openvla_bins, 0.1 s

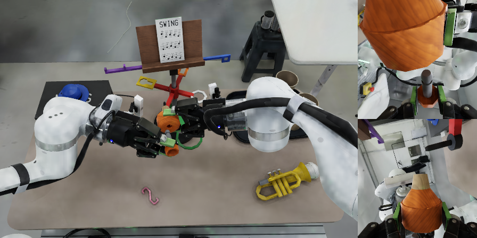R -31 6 778, -97 8 21, 21 69 70, 65. L -23 76 694, 95 30 -13, 11 -68 -73, 34. Camera 982, -1 -54 -84

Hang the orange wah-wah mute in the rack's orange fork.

128 129 126 128 127 129 73 129 128 130 125 130 127 1
